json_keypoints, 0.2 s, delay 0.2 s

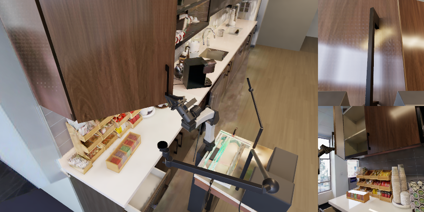R 242 277 674, 75 -9 65, -15 -99 4, 16. Camera -288 1159 1369, 45 -67 -60, -83 -56 0
{"arm": {"points": [152.1, 287.8, 595.9, 244.9, 295.1, 673.7, 239.6, 259.4, 674.9]}}

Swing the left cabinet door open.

{"arm": {"points": [143.9, 290.1, 599.9, 238.4, 305.7, 677.5, 230.2, 250.3, 678.4]}}
